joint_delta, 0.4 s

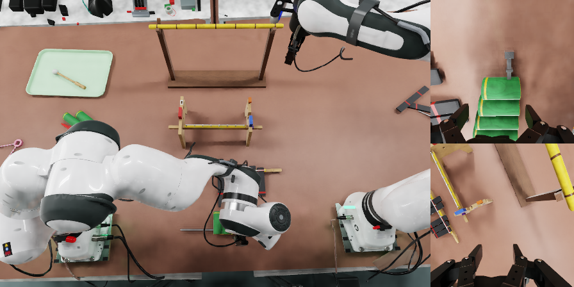R joints 24 -2 7 -110 1 107 -34, 462 -234 365, -1 1 -100, 91 -42 -1, 54. L joints -76 39 -20 -104 15 123 -11, -34 -40 33, 1 27 -96, -100 7 1, 90. Camera -90 16 1039, 36 1 -93, -3 -100 -2

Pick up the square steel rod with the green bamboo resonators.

R500500500500500500500501 L492515508500502521480500
